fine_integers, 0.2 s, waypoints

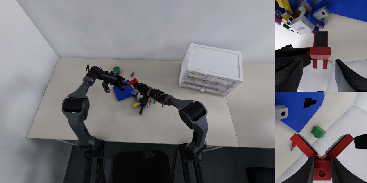R 393 45 143, 60 67 -44, -10 61 79, 22. L 395 130 177, 16 -69 -70, 86 45 -24, 42. Camera -93 13 992, 46 2 -89, 3 -100 -1
39279,4535,14279,2583,22277,11442,2156,39520,13000,17654,11970,21983,-7781,4227

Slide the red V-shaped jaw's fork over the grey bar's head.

40023,4545,14817,3420,22333,11461,984,39015,13379,17659,12606,21714,-7296,4241
